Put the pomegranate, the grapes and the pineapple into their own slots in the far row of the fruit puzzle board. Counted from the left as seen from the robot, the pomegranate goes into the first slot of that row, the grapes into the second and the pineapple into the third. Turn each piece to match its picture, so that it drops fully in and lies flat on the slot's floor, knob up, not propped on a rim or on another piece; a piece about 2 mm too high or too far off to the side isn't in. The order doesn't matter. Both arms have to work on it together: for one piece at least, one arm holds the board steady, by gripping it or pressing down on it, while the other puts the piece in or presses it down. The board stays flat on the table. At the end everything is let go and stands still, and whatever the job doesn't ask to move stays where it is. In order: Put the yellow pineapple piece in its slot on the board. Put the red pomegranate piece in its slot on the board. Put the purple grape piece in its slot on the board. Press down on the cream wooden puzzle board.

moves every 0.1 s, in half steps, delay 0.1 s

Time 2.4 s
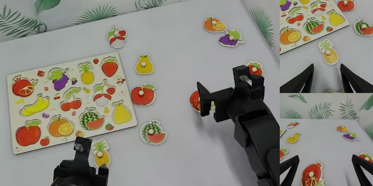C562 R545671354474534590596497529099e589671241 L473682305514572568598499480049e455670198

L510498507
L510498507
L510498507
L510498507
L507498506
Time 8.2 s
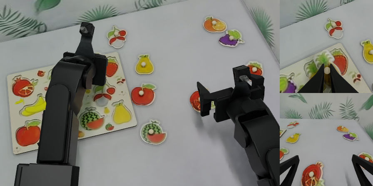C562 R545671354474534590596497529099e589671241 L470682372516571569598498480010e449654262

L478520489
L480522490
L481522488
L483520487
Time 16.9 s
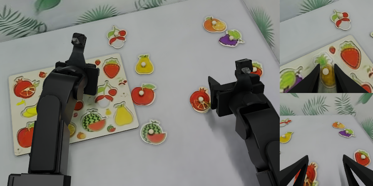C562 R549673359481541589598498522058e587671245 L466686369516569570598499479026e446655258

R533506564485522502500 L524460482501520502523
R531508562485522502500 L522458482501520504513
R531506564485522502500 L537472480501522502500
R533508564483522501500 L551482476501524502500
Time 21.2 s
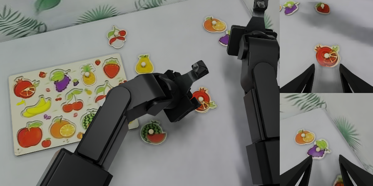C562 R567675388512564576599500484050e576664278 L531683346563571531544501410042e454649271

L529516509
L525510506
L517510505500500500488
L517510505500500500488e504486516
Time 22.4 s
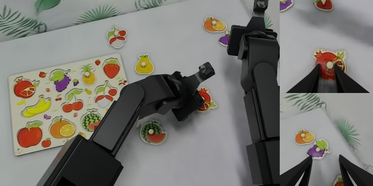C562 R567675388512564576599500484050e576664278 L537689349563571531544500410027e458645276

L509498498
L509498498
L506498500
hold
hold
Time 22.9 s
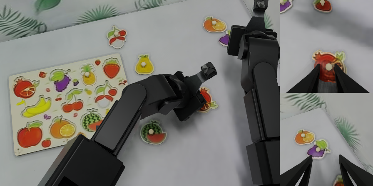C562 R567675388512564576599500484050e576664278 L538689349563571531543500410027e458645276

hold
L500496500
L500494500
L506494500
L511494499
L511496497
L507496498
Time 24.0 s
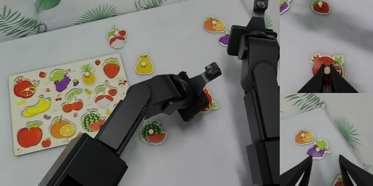C562 R567675388512564576599500484050e576664278 L540689349563571530543500410010e459644277

L496498501500500500490
L496500499500500500490
hold
hold
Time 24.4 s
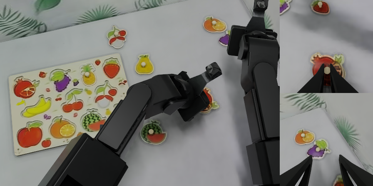C562 R567675388512564576599500484050e576664278 L540689349563571530543500410010e459644277

hold
hold
L496502501
hold
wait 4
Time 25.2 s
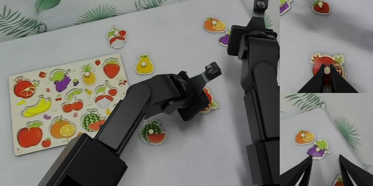C562 R567675388512564576599500484050e576664278 L540689349563571530543500410010e459644277

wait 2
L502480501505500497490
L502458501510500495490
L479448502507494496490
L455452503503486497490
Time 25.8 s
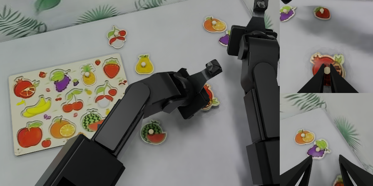C562 R567675388512564576599500484050e576664278 L539683349563570534544503410008e457644276

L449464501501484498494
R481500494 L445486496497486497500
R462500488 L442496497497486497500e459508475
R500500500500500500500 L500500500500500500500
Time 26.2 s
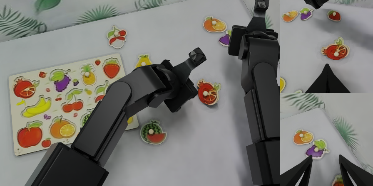C562 R568675388514564575598498483050e576664278 L528676351561568541553503416000e450646273

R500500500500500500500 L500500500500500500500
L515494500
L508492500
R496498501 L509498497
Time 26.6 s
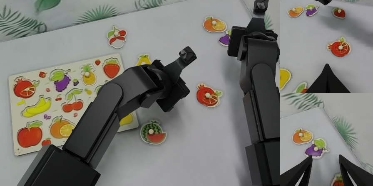C562 R568675388515564575598498483050e576665278 L525677352559569542555503417000e447645272

R496498501 L509498497
R496498501 L509498497
R496498501 L509498498
R496498501 L509498498
R496498501 L507500498
L504500499
hold
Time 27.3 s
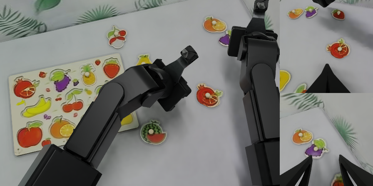C562 R568675388515564575598498482050e576665278 L526676352560568542555503417000e448646271

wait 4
L510502486501486498540
L525502474499474498540
L545502453500476494540
L549494456502476492521
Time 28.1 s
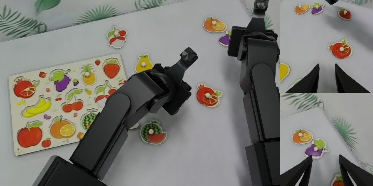C562 R568675388515564575598498482050e576665278 L527677350553569549567501426035e451651267

L543488461502474492508
L538490463502476494500
L532492470502486494500e520516481
L524500490e503498505
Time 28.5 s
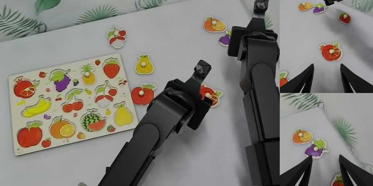C562 R568675388515564575598498482050e576665278 L533677344545567559580499440048e459659259

L510510507
L499512516
L497514516
L505512512
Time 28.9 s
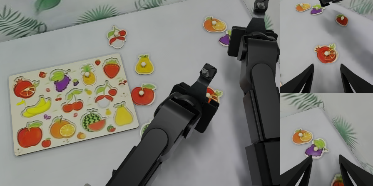C562 R568675388515564575598498482050e576665278 L536678344546566560581498441049e460659259

L509508513e495484524
L509508513e494482525
L500506513503502505500
L493508508
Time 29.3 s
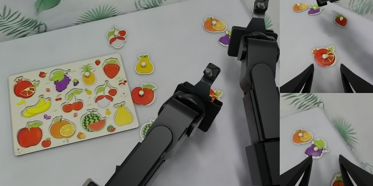C562 R568675388515564575598498482050e576665278 L538680345546565560580498440049e461657262

L496506505
L497502503
L497502503
L497500503
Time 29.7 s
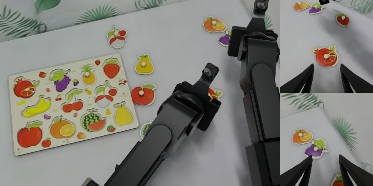C562 R568675388515564575598498482050e576665278 L538681345546566560580498441049e461657262

L497500503
L496500505
L496500505
L498502501
hold
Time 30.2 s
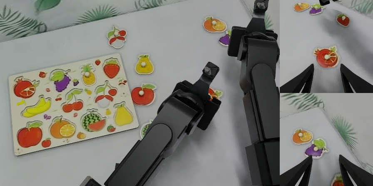C562 R568675388515564575598498482050e576665278 L538680346546566560580499440049e461656263

hold
L505514510499500502491
L511524518499500502491
L515528519498500501494
L521520515
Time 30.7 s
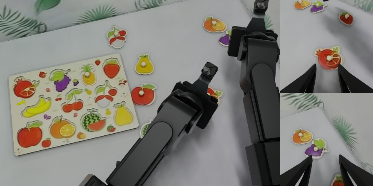C562 R568675388515564575598498482050e576665278 L538684348545566560581500441039e461656264

L515516511
L514512510500500500488e502484520
L512510508500500500488e500484521
L510508509501502502494
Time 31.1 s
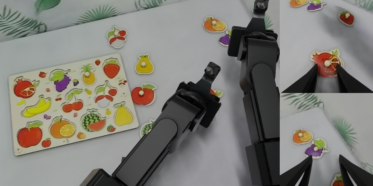C562 R568675388515564575598498482050e576665278 L541687350546566560580498440030e463654267

L505512510
L510512507
L513504506
L511498503
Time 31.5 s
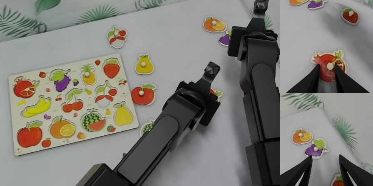C562 R568675388515564575598498482050e576665278 L541689352544566560581499441027e464652269

L510498501e499492510
L509496498e499492510
L504498499
hold
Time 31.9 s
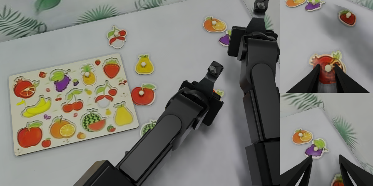C562 R568675388515564575598498482050e576665278 L542689352545566560580499440027e464651270

hold
L500500500500500500472
L500500500500500500472
L500500500500500500485
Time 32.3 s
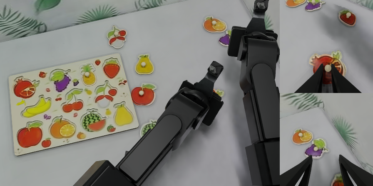C562 R568675388515564575598498482050e576665278 L542689352545566560580499440012e464651270

L500498500500500500491
L500500500500500500491
L500498500500500500491
L500478500507500498491
L500456500512500495491
L481444501508500494491
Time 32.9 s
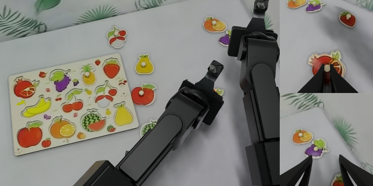C562 R568675388515564575598498482050e576665278 L543687352546565561580499440010e463651270

L447452503
L431462508502496501491
R480500496 L423470514502494501491
R461500492499498502500 L426478509501496498491
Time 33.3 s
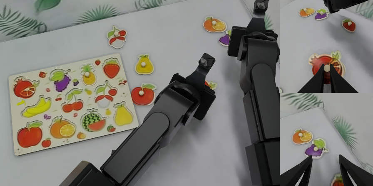C562 R568675388516564575598497482050e576665278 L535679353546563562581500441010e457651269

R438502490501494504500 L417488511502494501491e438488490
R444500491501494504500 L433494509e452488494
R471508506 L437492508
R496518522 L438492504500498500491
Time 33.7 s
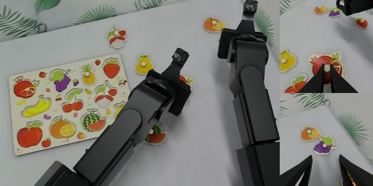C562 R561676386513564575599499484050e572665278 L522678354544563564582500443010e447649267

R498532527 L418494509
R499520523 L429494512
R500506513 L432494511500494500491
R500498508 L435492508
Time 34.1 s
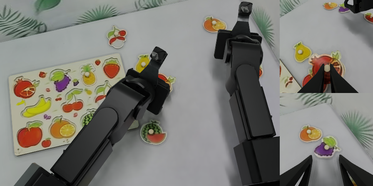C562 R560680389514565575599498484050e572664279 L511678355543564564583500444010e439648265

R498494508 L415494510502494501491
R498494508 L425496513501492502491
R498494506 L434494509
R498494506 L435494508500498500491
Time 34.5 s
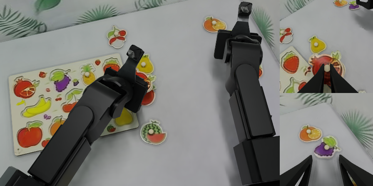C562 R560681390514565575599498484050e572664280 L499677356542564564584499446010e432646262

R499496504 L409498512499494502491e462490480
R499498504 L422500510499492502491e470494481
L428504510498492501491
L432506504
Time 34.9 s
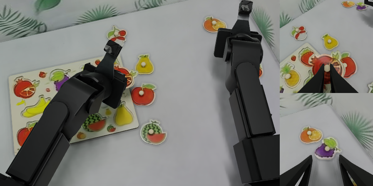C562 R560680390513565575599499484050e571664280 L488676357542563565585499447010e427644260

L409506510499492504491
L419502511499490504491
Re510498501 L429502508498494501491
Re510498501 L429500508498496499491
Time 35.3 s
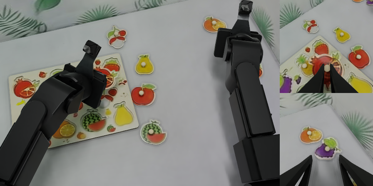C562 R560680390513565575599500483050e572664280 L476677358540565565586499448010e421641258

L404500513499492502491
R506498500 L418502509499492502491
R504498499 L427504507499492502491
L429504506
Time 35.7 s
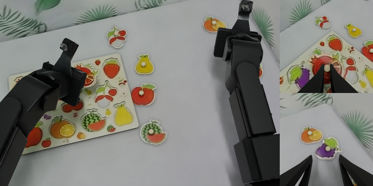C562 R560680390512565575599500484050e572664280 L464677359539565566587499450010e416638256

L409502510498492501491
L415500510497490503491
L422502508499492502491
L427504505e487488494
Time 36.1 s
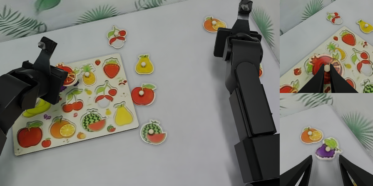C562 R560680390513565575599499484050e572664281 L453677361537565566587499451010e413634256

L406508507498492501491
L418504509498490501491
L423508506498492501491
L432512504499494502491
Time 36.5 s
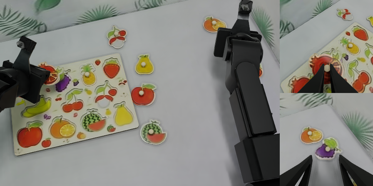C562 R560680390513565575599499484050e572664281 L441678362537565566588499452010e411632256

L426518503498492501491
L433516501497494503491
L443514502497494503491
L460516494
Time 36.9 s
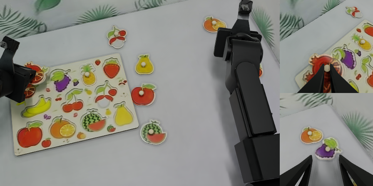C562 R560680390513565575599499484050e572664281 L432680363536565567589498454010e410629257

L472520489
L479522485
L482524484
L482522484
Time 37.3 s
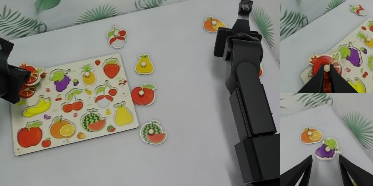C562 R560680390513565575599499484050e572664281 L429681363535565568589499455010e409628258

L482526482
L481530480
L483528480
L484524483
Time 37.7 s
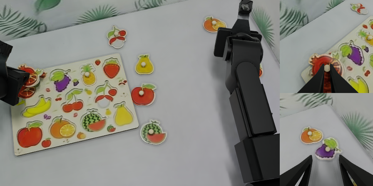C562 R560680390513565575599499484050e573664281 L428683363535564568589499455010e409628257

L488518486
L489516488
L489516488
L489516488
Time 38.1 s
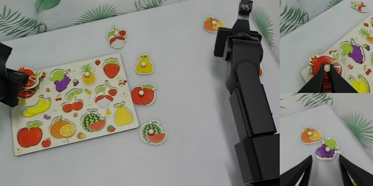C562 R560680390513565575599499484050e573664281 L427684362534565568589499455010e409628257

L491512489
L494508492
hold
hold
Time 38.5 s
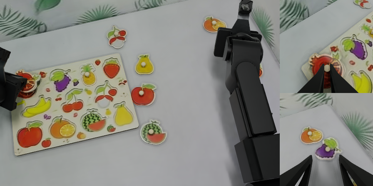C562 R560680390513565575599499484050e573664281 L426685361534566567590499456010e409629256

hold
L501506496500496500491
L498512493
L502514488501496498491
L498508491501494498491
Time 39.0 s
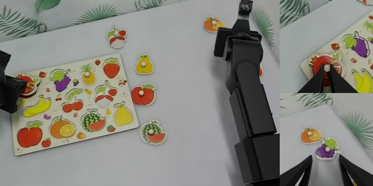C562 R560680390513565575599499484050e573664281 L425688359532567567591499458010e409630255

L501502496
L501504498
L499510496
L499508496
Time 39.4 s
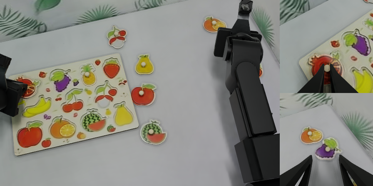C562 R560680390513565575599499484050e573664281 L425689359531566568591499459010e409631254

L499506498
L499506498
L499506498
L499506498
L499506498
L499506498
L499506498
L499506498
L501506498
L501504498
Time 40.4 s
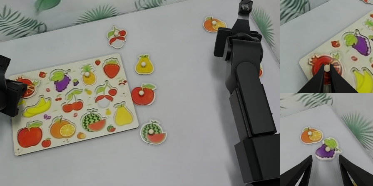C562 R560680390513565575599499484050e573664281 L425689359531565569591499460010e409631254

hold
hold
L501502498
L501504498
L499504496
L499504496
L499504496
L499504496
L499504496
L499504496
L499504496
L499504496
L499504496
L499502498
L499502498
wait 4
L497502497
L497504497
L496502499
L496504499
L496502499
L496504499
L496502499
L496502499
L496502499
hold
hold
hold
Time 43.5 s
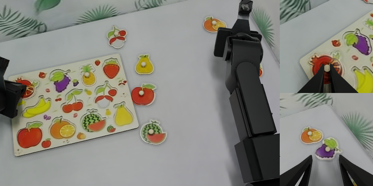C562 R560680390513565575599499484050e573664281 L425689358531565569592498460010e409631253

hold
L496502499500496500491
L496502499
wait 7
L501502498500500500514
L501502498500500500511
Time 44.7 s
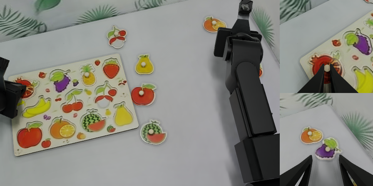C562 R560680390513565575599499484050e573664281 L425690358531565569592499460010e409631253

L499502498500500500509
hold
hold
hold
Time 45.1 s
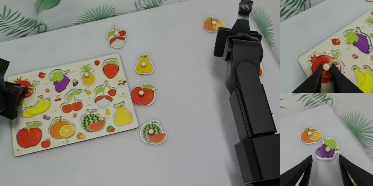C562 R560680390513565575599499484050e573664281 L424690357531566569592498460018e408631252

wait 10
R509524517500500500491 L501472502508498502509
R516546536500500500491 L501446502513500504509
R516556536496500501483 L511428485508494502528
R513542533496502501488 L520414481502484501524
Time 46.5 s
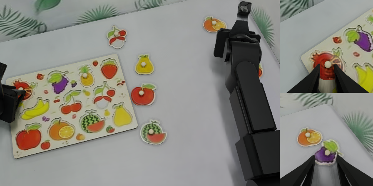C562 R561684394513563576599499485037e573663282 L421690354525567569594502465031e407633248

R505522518497502503494 L545424468504486495514
R502510509 L556444460506488495500
R503502503 L547460470506494495500
R501500504 L540464477506496495500
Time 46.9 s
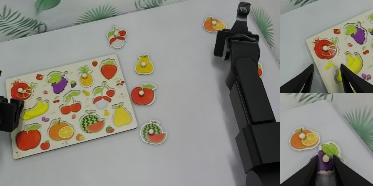C562 R562688397513564576599499484027e573661285 L423686344514572568598501479049e404637236

R501500504 L527460485505492497500
R501500504 L528460483505496497500
L527468485505498497500
L522466496507498498500e506512487
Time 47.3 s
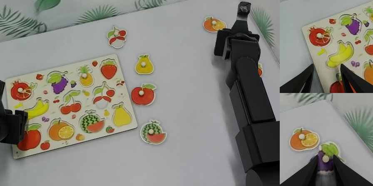C562 R563688397513564575599500484027e573661286 L425686336509574566599500486049e404639229

L520470510509500497500e509512497
L520478518510502495500
L520484523509504497500
L516486522507502496500
